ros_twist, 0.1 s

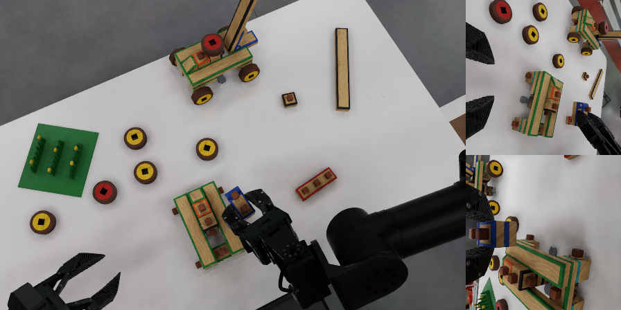R 388 -99 130, 70 9 -71, -16 99 -3, 31. L 381 179 113, 28 -77 -57, -94 -34 0, 44. Camera 221 -8 1004, 28 -13 -95, -43 -90 0

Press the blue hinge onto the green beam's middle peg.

right_twist: {linear: {x: -0.144, y: 0.160, z: 0.006}, angular: {x: 0.00, y: -0.03, z: -0.61}}
right_gripper: {position: 0.000}
left_twist: {linear: {x: 0.000, y: 0.000, z: 0.000}, angular: {x: 0.00, y: 0.00, z: 0.00}}
left_gripper: {position: 0.046}
